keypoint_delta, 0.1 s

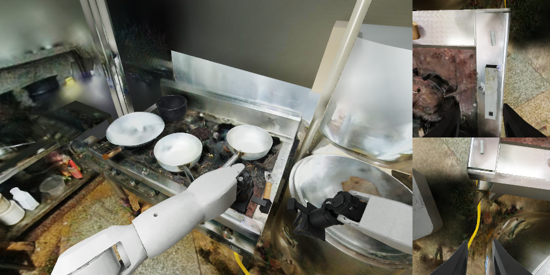R 312 702 352, -40 90 16, 37 0 93, 24. L 128 694 436, 15 98 14, -48 20 -85, 43. Base. Camera 790, -1 63 77, 100 1 0

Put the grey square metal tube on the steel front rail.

R500500500498500496502500504 L501495499497501497502499504 B500500500
